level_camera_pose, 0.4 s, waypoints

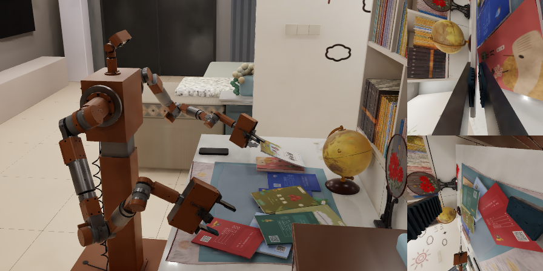R 61 716 1180, 82 54 19, -53 84 -12, 88. L 293 770 2016, 76 32 -57, -36 93 4, 5. Base. Head 0 52. Camera 877, 0 34 94, 100 0 0
R515679545582554519447584488088 L573693754576532443464593504005 B500500500 E500500

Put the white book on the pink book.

L573696753576531443464593504021 E500499
